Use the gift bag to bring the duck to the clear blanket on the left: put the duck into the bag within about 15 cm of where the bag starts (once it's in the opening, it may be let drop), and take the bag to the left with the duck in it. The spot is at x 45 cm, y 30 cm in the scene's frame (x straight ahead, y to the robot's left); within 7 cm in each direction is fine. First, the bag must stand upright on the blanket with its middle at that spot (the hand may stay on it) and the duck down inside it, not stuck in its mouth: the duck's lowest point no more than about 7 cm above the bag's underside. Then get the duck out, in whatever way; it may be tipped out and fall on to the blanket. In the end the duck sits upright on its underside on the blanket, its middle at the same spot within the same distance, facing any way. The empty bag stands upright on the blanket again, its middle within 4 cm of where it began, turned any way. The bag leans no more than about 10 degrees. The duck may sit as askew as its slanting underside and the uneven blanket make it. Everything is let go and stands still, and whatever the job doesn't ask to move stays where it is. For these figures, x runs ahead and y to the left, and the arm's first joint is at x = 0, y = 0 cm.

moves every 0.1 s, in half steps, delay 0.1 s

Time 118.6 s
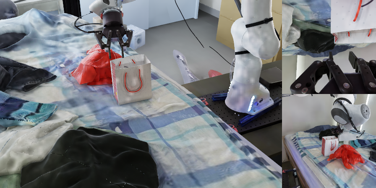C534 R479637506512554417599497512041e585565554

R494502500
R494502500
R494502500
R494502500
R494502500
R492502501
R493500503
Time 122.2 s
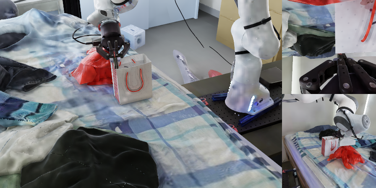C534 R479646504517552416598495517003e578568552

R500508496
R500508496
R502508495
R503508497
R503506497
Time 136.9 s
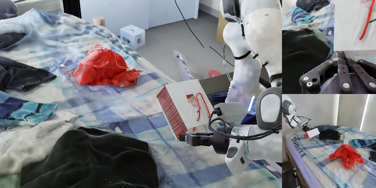C534 R530664431426539554567543560001e592585500

R503528497512498504499
R502534495512500504499
R502530493510500503499
R499526492510500503499
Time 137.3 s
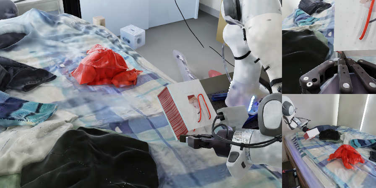C534 R531666432424535555565542563001e592586499

R498524490510502503499
R500522489510502503499
R499520487512502502499
R499520487512502502499
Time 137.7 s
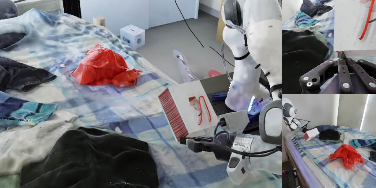C534 R531668432423530556564541565001e592589496

R499518487513502501499
R499518487513502501499
R499518486515500500499
R499518486517500500499
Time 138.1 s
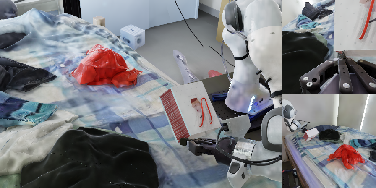C534 R531668432423525558563541566001e593592494

R499518486517500500499
R499518487514500499499
R497518488512502497499
R496516491509502496499
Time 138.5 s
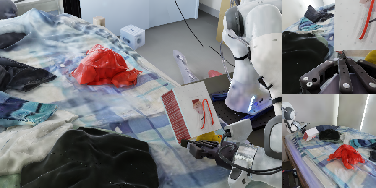C534 R532669431422520559562539568001e594594491

R496514491509502494499
R496514491507500495499
R497514493507500495499
R497514493507500495499
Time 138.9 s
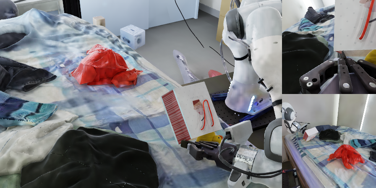C534 R531669431422519560562539569001e594596490

R497514493506500493499
R497514493506500493499
R497514493506500493499
R497514493506500493499
R497514493504500494499
R498514494
R498512494
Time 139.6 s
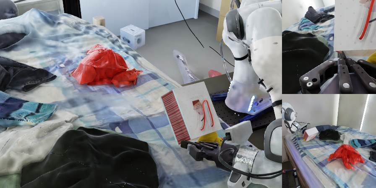C534 R531669430422519560562537569001e594596490

R498512494
R498512494
R498512494
R498512494
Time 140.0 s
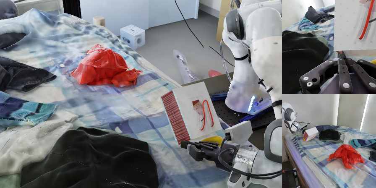C534 R531670430422519560562537569001e594596490

R499510496
R499508496
R499504498
hold
